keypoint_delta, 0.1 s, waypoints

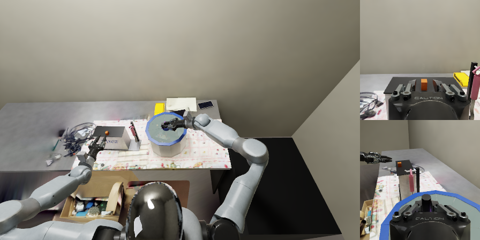R -133 898 698, -86 43 27, 30 -1 95, 20. L -534 924 627, 4 20 98, 100 0 -4, 39. Camera 1164, -1 77 64, 100 2 0

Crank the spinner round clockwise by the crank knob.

R500500501506500517494500479 L499500500505501500496500500
